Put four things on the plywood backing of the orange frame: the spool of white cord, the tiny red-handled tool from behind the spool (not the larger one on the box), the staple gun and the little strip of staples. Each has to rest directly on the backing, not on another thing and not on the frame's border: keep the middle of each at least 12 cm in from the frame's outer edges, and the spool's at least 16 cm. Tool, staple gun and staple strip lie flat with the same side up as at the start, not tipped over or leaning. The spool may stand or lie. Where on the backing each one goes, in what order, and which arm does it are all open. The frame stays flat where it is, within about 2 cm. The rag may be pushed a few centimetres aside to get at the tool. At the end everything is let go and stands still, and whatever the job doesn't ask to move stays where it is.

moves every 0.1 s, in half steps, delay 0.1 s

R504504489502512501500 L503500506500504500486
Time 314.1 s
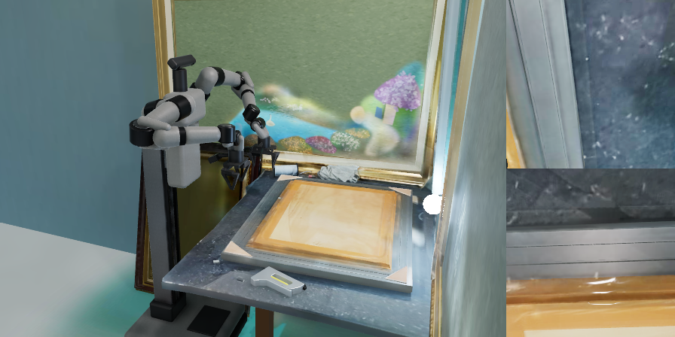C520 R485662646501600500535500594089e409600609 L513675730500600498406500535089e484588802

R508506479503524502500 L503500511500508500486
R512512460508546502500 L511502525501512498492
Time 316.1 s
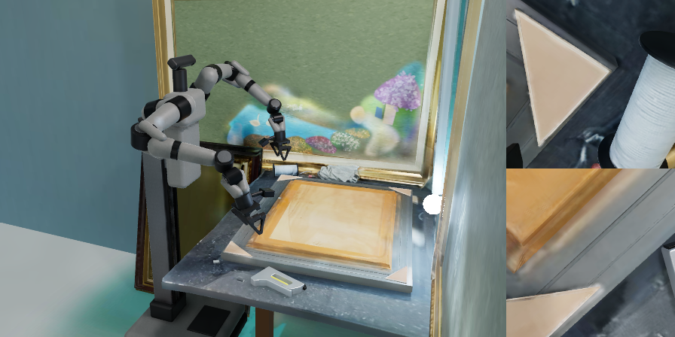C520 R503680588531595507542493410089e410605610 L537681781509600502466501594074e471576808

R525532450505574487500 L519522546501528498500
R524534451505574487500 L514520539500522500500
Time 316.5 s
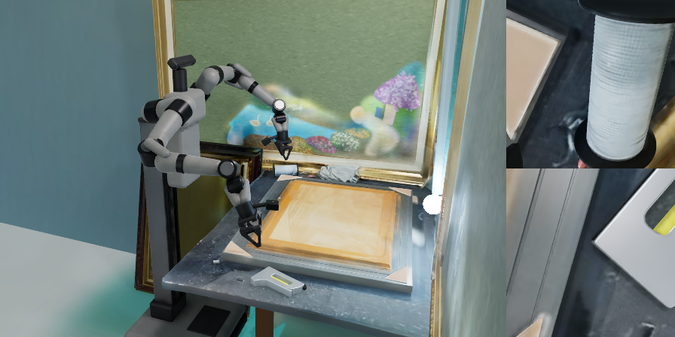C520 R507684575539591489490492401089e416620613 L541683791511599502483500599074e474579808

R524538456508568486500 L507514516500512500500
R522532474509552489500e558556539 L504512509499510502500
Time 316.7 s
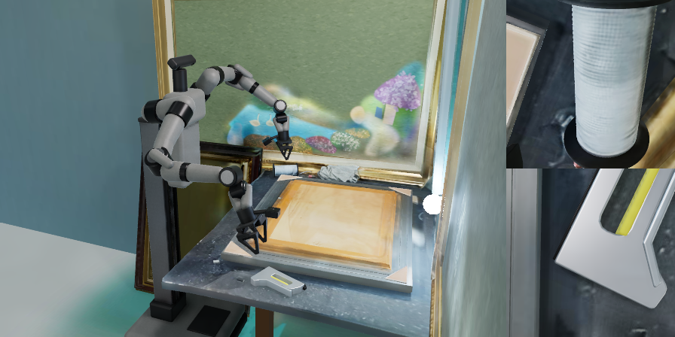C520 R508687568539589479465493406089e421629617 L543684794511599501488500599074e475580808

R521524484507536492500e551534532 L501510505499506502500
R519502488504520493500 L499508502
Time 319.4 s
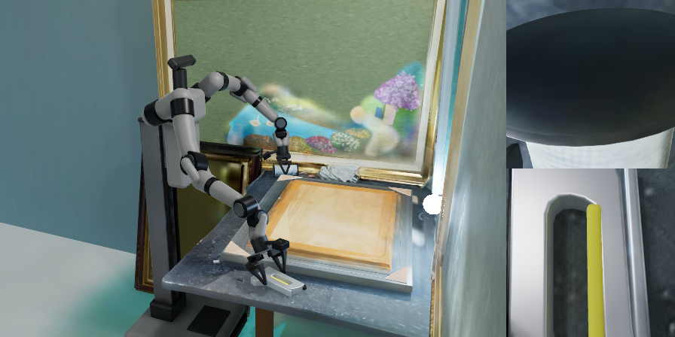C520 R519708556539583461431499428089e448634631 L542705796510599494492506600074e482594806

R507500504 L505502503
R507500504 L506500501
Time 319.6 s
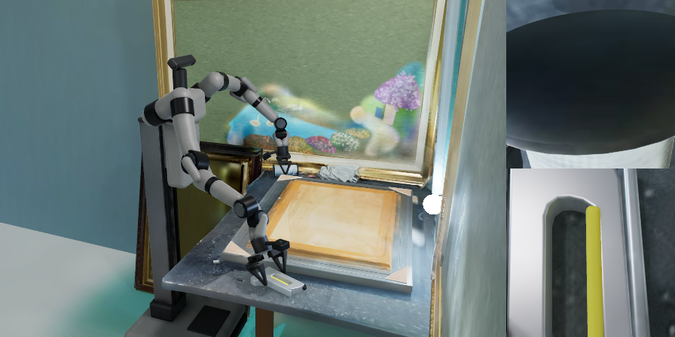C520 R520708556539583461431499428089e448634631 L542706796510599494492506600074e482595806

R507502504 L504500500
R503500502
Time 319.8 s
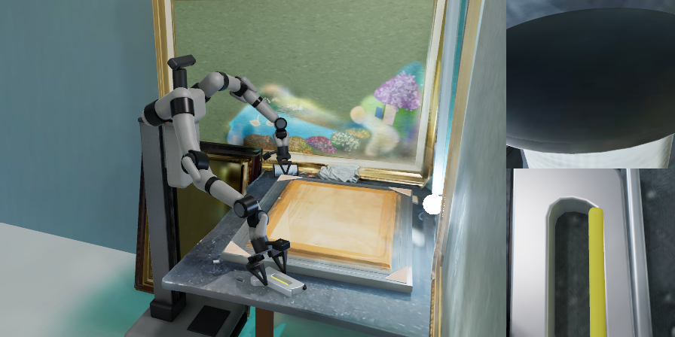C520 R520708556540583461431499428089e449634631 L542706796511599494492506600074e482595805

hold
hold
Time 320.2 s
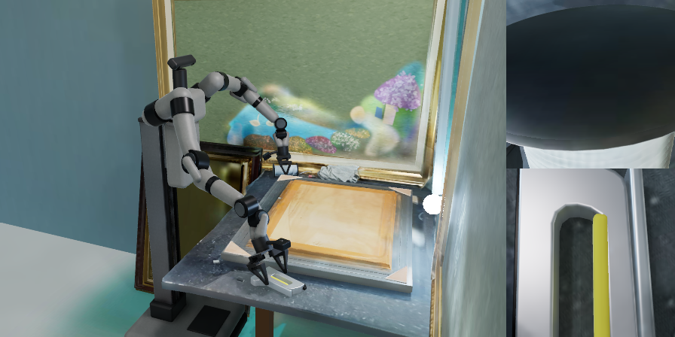C520 R521707556540583461431499427089e449633631 L543706796511599494492506599074e482595805

R499502502500502500460 L502500501500500500460
R499502502500502500460 L502500501500500500460
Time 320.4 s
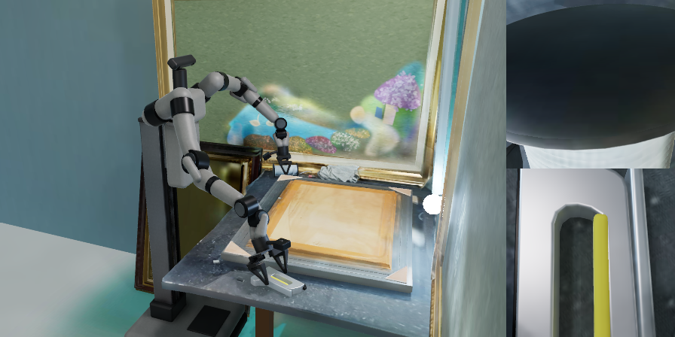C520 R521707556540583461431499427076e449634631 L543706796511599494492506599061e482595805

R499504502499500502460 L500500500500500500460
R497504501499500502460 L500498500500500500460
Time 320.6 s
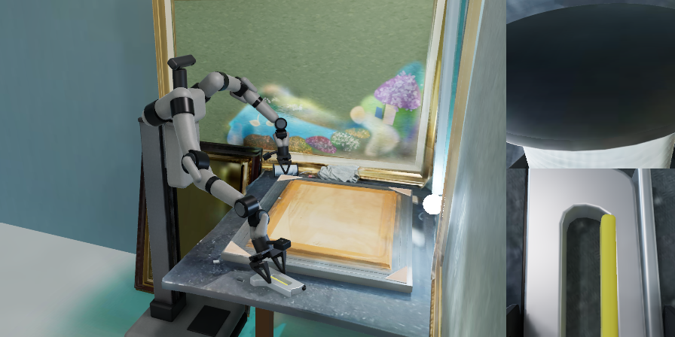C520 R521707556541583461431500427068e449634631 L543706796511599495492506599052e482595805

R498500499500500500460 L500498500500500500460
R498500499500500500460 L500498500500500500460
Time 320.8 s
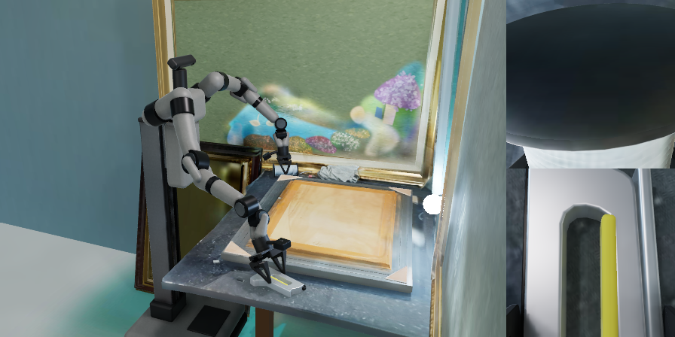C520 R521707556541583461431500427068e449634631 L543706796511599495492506599052e482595805

R494488503 L497478501
R490474508500498500490 L496456502
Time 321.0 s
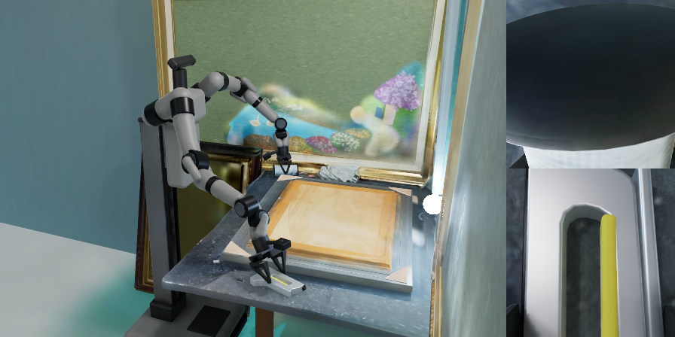C520 R521707557540583462431500427068e448635631 L543706796511599494492507599052e482594806

R486442508498494499490 L498414499
R485414505496490500490 L504384500
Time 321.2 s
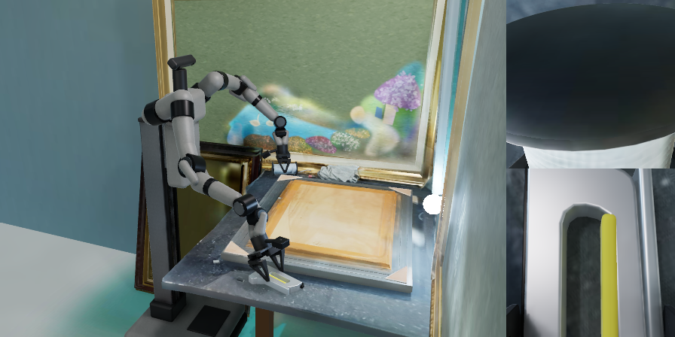C520 R518706561539585465433500426068e442640631 L541700795510599494492507599052e480590807

R502396517493486496490 L518404453
R516394532494484494490e477522507 L530440409
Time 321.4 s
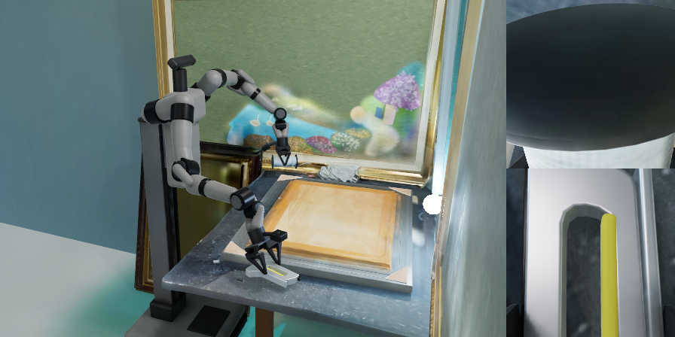C520 R517700563540585466436500423068e438642631 L542691795511599495491506599052e478585807

R544432563498482496490e507522523 L529478364500502500490
R566468578498482496490 L529494352
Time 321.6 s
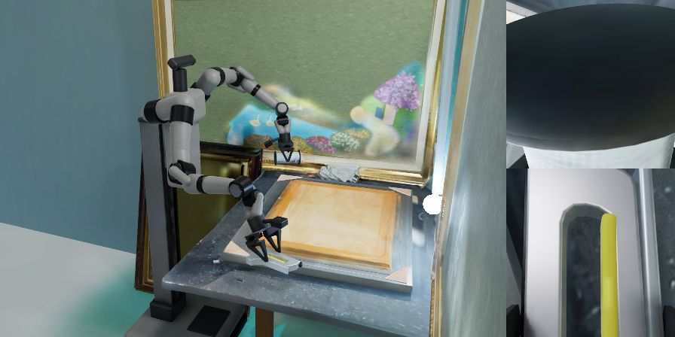C520 R518691566542584467440498420068e436644631 L545686786511599496490505599052e478583806

R583484592500480496490 L534494358
R583480592499480495490 L533494360501502498490
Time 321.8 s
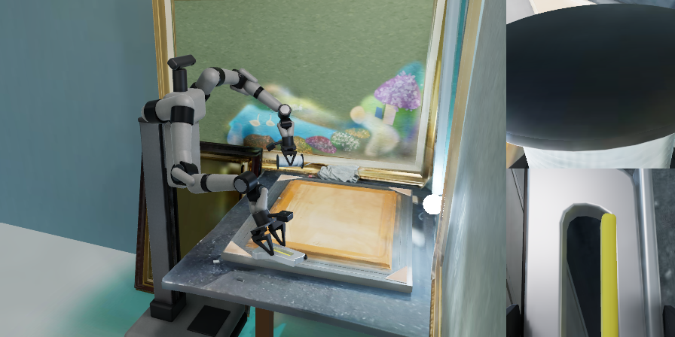C520 R524691575544585471445500416068e438646634 L547687772510599496491505599052e482586804

R579470579496484495490 L535492356
R580462573492484493490 L536488352501502498490
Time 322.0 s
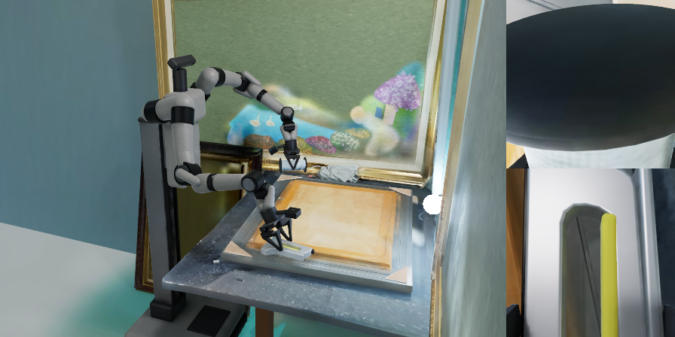C520 R532693588546585476452500412068e442647637 L551687756510599498491503600052e488590799

R585464577494482494490e547496534 L535490356
R583470583497482494490e549494538 L538492360
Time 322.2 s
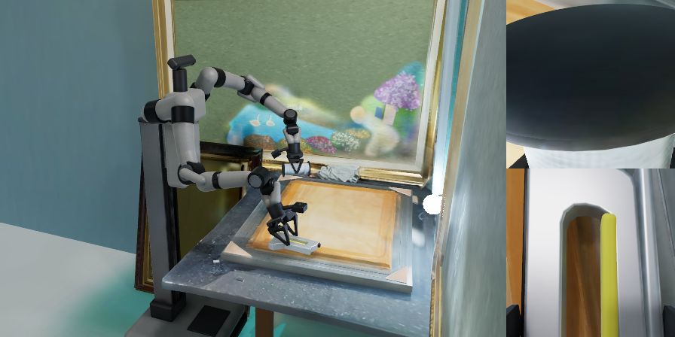C520 R537692593547585476456499410068e444647639 L553686745510599498491503600052e491593795

R587470593500480493490 L535492361500500500490
R586470590498480492490 L532492359
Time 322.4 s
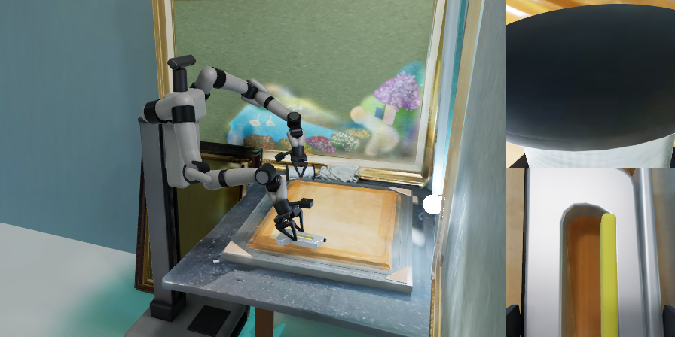C520 R543692602548585479461499408068e449647643 L557686733510599499491502600052e496597788

R583470576497482494490 L532490354501502498490
R578470569497484494490 L531490356
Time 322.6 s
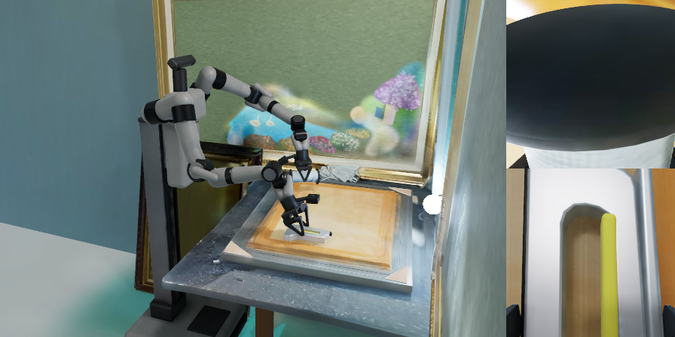C520 R552693614549586484469500405068e453645646 L561686717510600500491501600052e502602777

R560484544496490491490e534484525 L526500372
R546496529496492491490e523494525 L522510390
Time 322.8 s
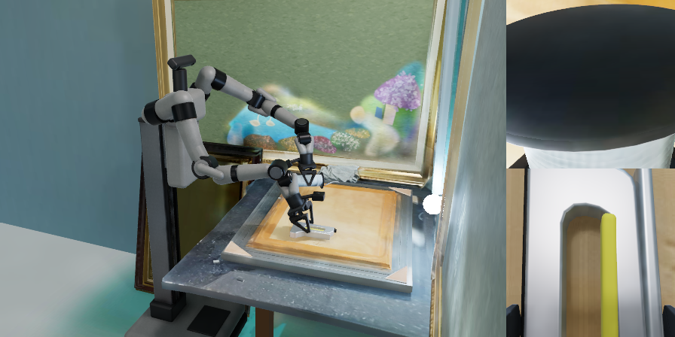C520 R555693618550585485472499404068e456644648 L563686707510599500491501600052e504605769

R528508516499496495490 L510528436
R518510506 L499540467502502501490
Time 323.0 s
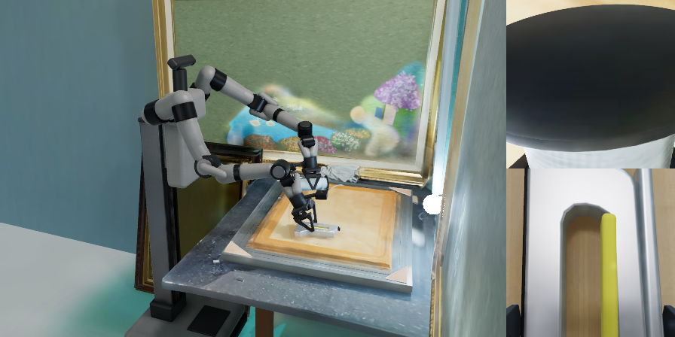C520 R558695620551585485474499403068e458644650 L566688696512599500491501600052e505608759

R516500500 L495536488
R511500502 L501524498
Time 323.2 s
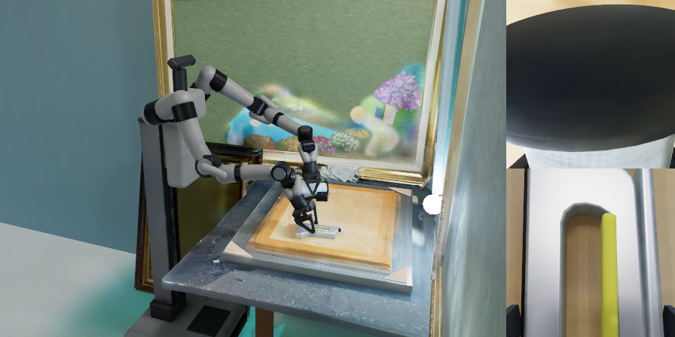C520 R560695620552584485474499403068e458643650 L565693696511599502491499600052e505610756

R506502501 L500510496
R506502501 L501504491
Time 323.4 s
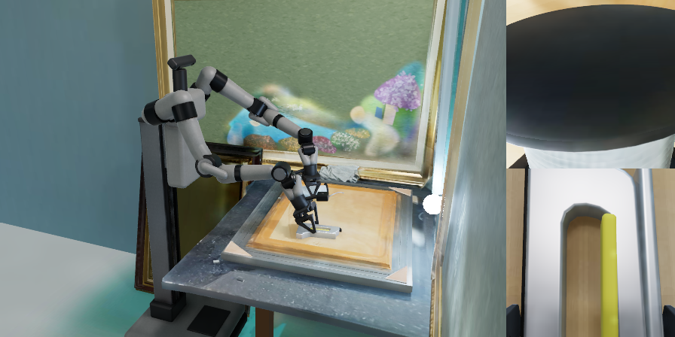C520 R560695620553584485474499403068e458643650 L565694696511599502491499600052e505611756

R505500499 L500502493
R504500500
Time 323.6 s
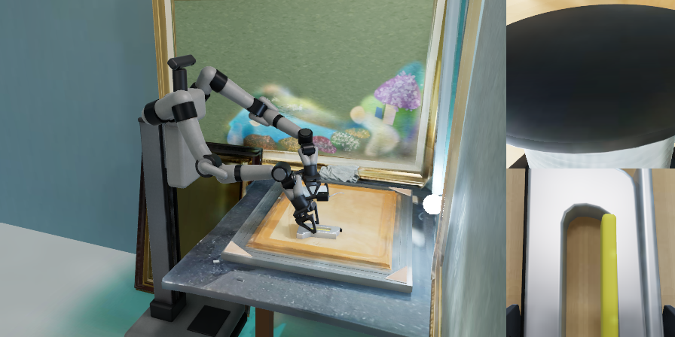C520 R560695620553583485474499403068e459643651 L566694696511599502491499600052e505611755

hold
hold
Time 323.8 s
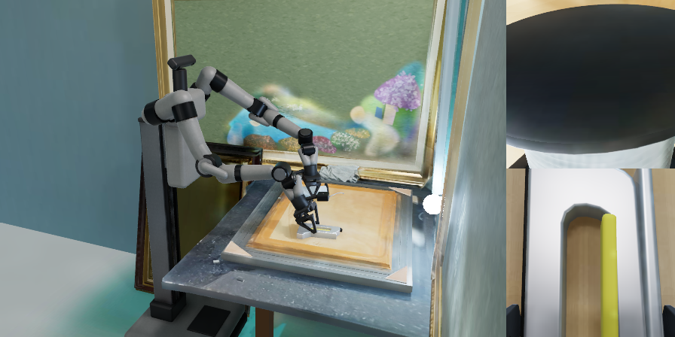C520 R560695620553583485474499403068e459643651 L566694696511599501491500600052e505611755

R503500499501498498522 L499500497499500502528
R503500499501498498522 L499500497499500502528
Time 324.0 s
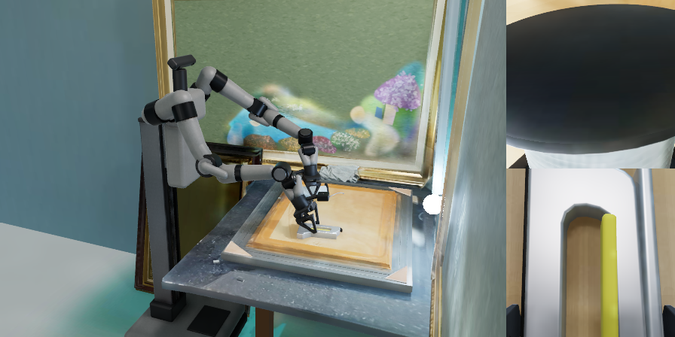C520 R561695620553583485474499403068e459643651 L566694696511599501491500600052e505611755

R502500501500500500521 L498500499500500500526
R501496498498500499505 L499500502500500500507
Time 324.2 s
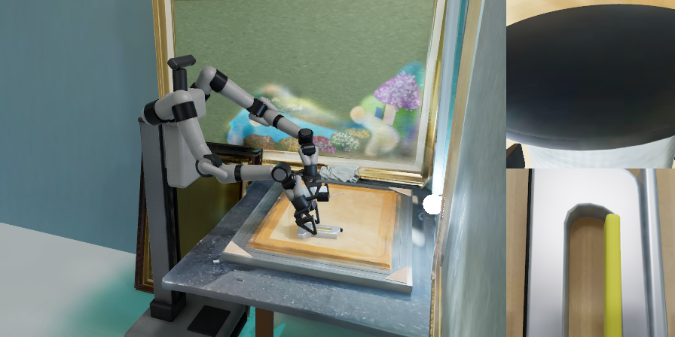C520 R561696621554583486475500403087e459643651 L566694695511599501491500600075e505611755

R499496497
hold
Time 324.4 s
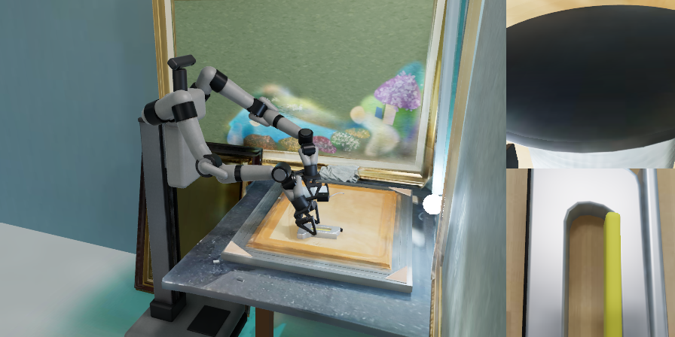C520 R561696621554583486475500403089e459643651 L566694695511599501491500600079e505611755

hold
R489484503 L497478501
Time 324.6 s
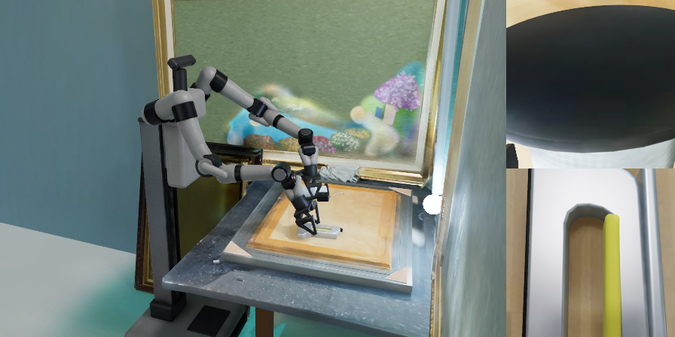C520 R561696620554583486475500403089e458643651 L566694695511599501491500600079e505611755

R478466506 L496456500
R461444507 L497420501
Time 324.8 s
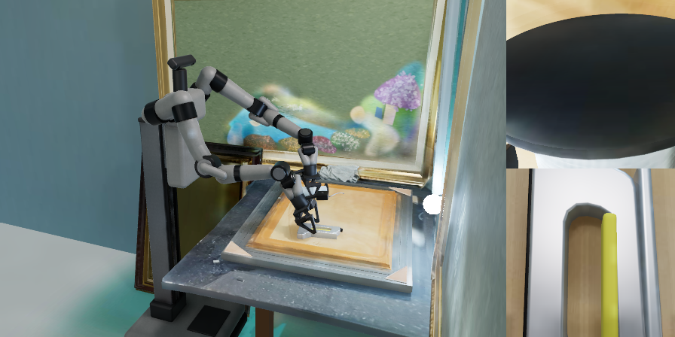C520 R560693620554583485475499403089e457644650 L564693695509600500491501600079e505610756

R448436509 L501396503
R419462488501494505500 L504408533503500495500
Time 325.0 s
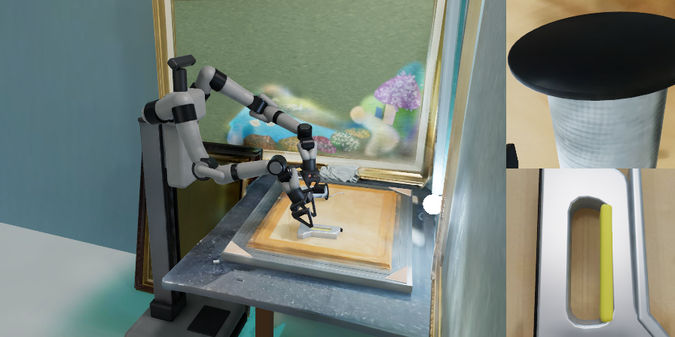C520 R556687622555583485475499403089e454647650 L563685694509600500491501600079e506607759

R395494466501490510500 L507430564504502493500
R373522444499488513460 L512480614509502493500
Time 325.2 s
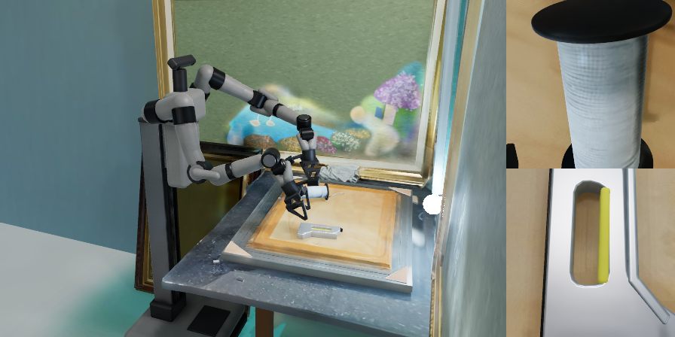C520 R549682621555583487478499402089e448649647 L563676696511599499493502600079e505601764

R370530445501484514460 L516514639510504492500
R373528449502482513464 L514532650508504491463
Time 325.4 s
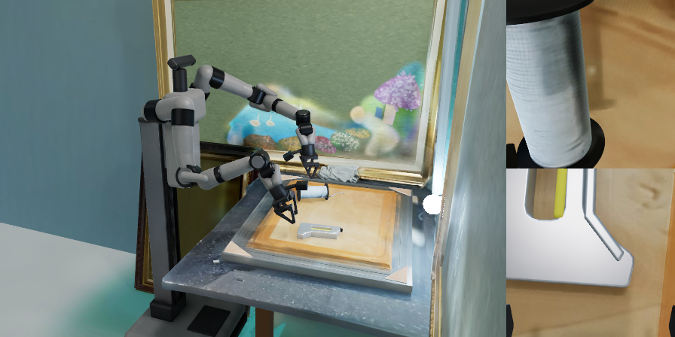C520 R537684616552585490483498401066e438651640 L564674707513599502494499600079e504598771

R371524443500484512484 L511534648508504491463
R371526448500484512500 L511532648507506492476
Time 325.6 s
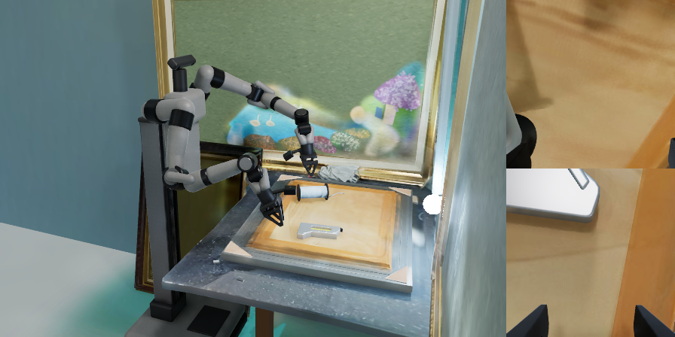C520 R524686610549587493489498401040e427650633 L566678721517598504496497600056e501597778

R373526451500482512500 L510532645507506492500
R373526451499482513500 L508532644510506492500
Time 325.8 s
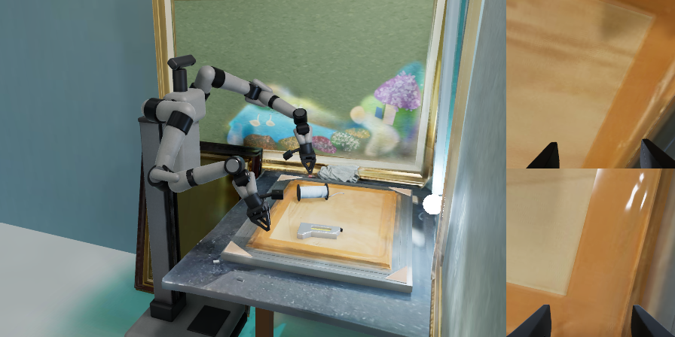C520 R512688605547588496494498400039e415647627 L567681735520598505498495600040e498595785

R372526453499482513500 L507534643509506493500
R372530458501482514500 L506532640507506492500
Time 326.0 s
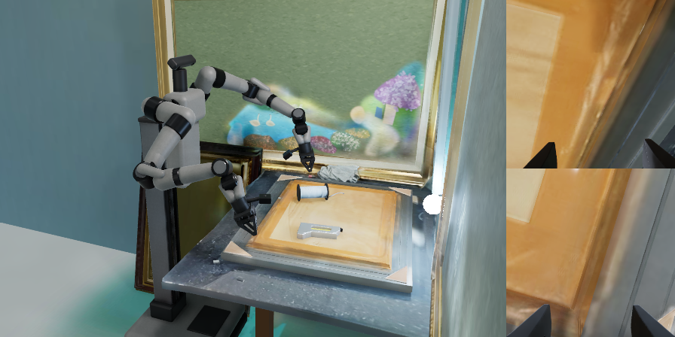C520 R500689599544590498500497400039e403642624 L568684749524597507500492600041e496595789

R370532461501482514500 L508532641507506492500
R375534468504482514500 L509532647509504493500
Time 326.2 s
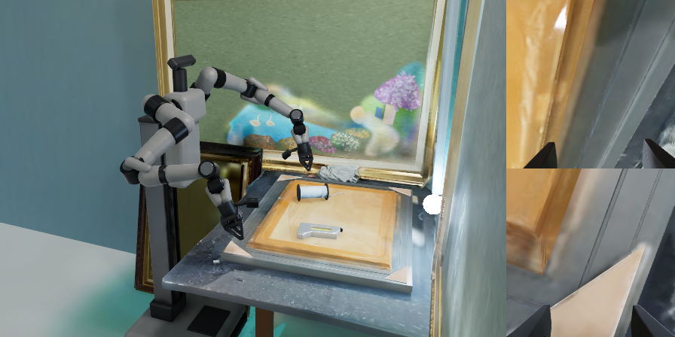C520 R488690593541591499505496400039e393637623 L569687761527596508504491600041e493595793

R379536473505482515500 L508530644509502493500
R403536480505486512500 L506524612506502494500
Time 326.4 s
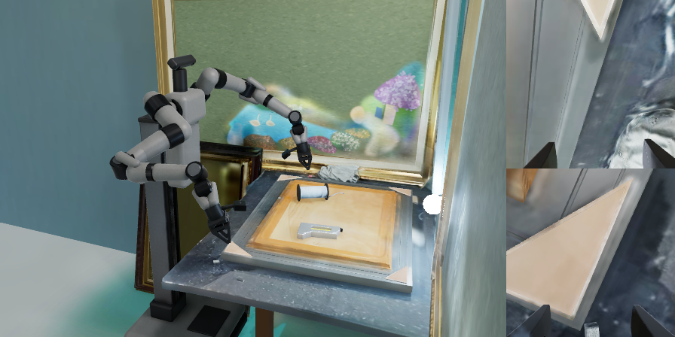C520 R478692589539592502512497401039e384634624 L570691775529595509506488599041e491595796

R425528482501492510500 L505518586505502496500
R459516495503494506500 L507508548
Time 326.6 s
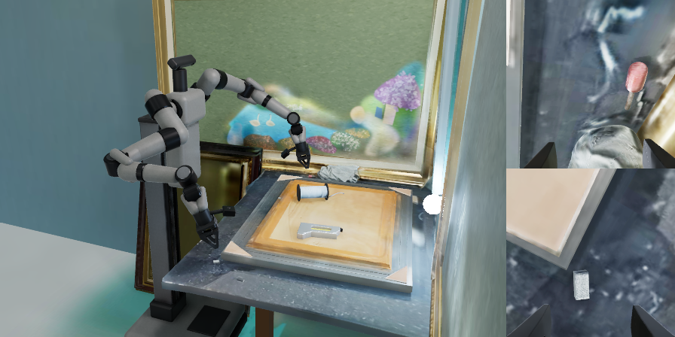C520 R468695586535593504516499401039e379633626 L570693786531595511507486599041e490596798

R478504494 L505502526
R492500498e497510510 L506498510
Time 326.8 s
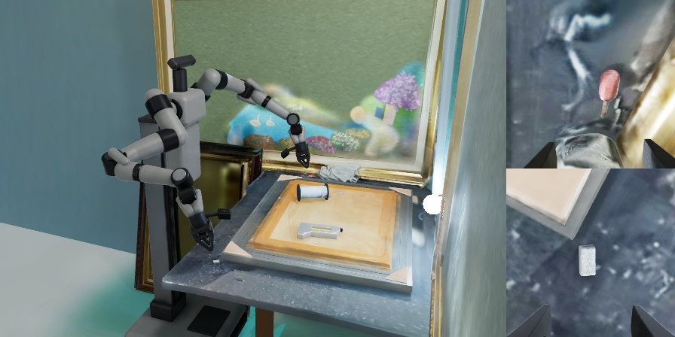C520 R465696586533594506518500402039e377633628 L570694789531594511507486599041e490596798

Re498512508 L505498507
L504498505
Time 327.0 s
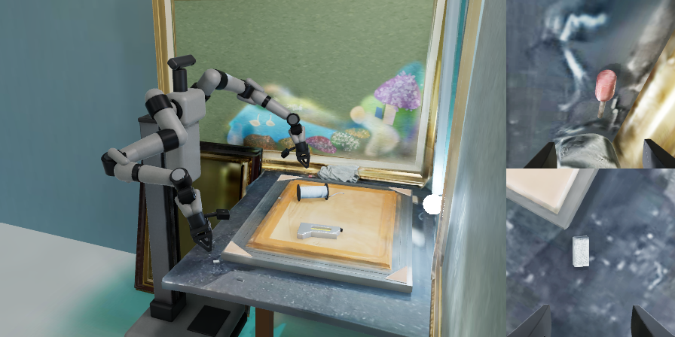C520 R464696585533594505518499402039e377634628 L570694790531594511507486599041e490596798

R504498505 L502498504
R502498504 L504496505
